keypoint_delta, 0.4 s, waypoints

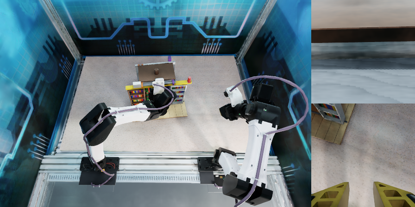R 300 690 350, -23 82 52, 91 0 41, 23. L -9 772 527, -10 33 94, 99 2 10, 27. Camera 942, -2 88 48, 100 2 0

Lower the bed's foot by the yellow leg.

R500500500496500498504500501 L500500509508501499498502499
